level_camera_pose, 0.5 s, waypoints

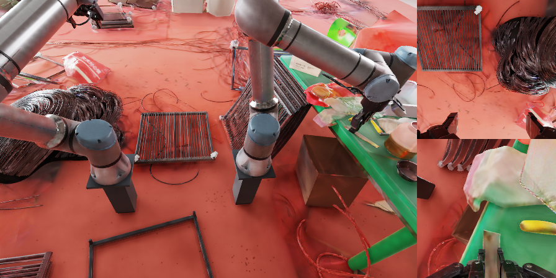R 621 562 640, 0 100 1, 84 -1 54, 18. L -452 323 904, -4 87 50, -100 0 -9, 87. Camera 1057, 4 71 70, 100 -6 0
R655641410500600501584499554018 L387581476496587550400500491087

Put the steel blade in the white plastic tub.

R679613439500600501579500562000
